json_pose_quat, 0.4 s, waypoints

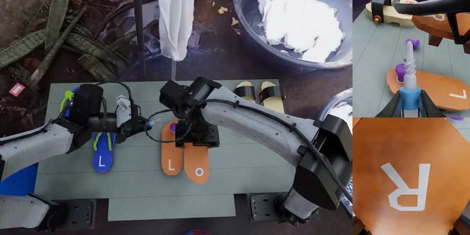R 184 -74 228, -23 -4 -97, -3 -100 5, 70. L 249 72 226, 5 -90 -44, -98 -13 15, 17. Camera 55 3 883, 31 -3 -95, -3 -100 2
{"right": {"position": [0.184, -0.074, 0.228], "rotation": [0.022, 0.993, -0.017, -0.117], "gripper": 0.070}, "left": {"position": [0.249, 0.072, 0.226], "rotation": [0.396, 0.661, -0.529, 0.354], "gripper": 0.017}}

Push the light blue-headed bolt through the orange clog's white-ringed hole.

{"right": {"position": [0.178, -0.069, 0.227], "rotation": [-0.058, 0.960, -0.173, -0.212], "gripper": 0.029}, "left": {"position": [0.247, 0.040, 0.249], "rotation": [0.379, 0.666, -0.537, 0.353], "gripper": 0.000}}
